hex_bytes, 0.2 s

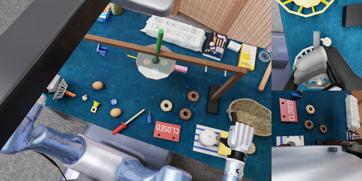R 348 858 169, -32 77 56, 31 -47 83, 99, tips -22 47 137, -29 165 135, -29 83 76, -47 87 73, -63 88 64. L -406 1023 395, 3 100 0, 33 -1 94, 13, tips 32 90 131, 37 123 129, 36 85 76, 53 87 71, 70 91 66. Camera 1083, 0 94 35, 100 0 0

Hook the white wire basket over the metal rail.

8008008008008008000008008008008008008008008008008008008008008008007FE8017DD7F77FE7FBFFF800800800800800800800800800800800800800800800
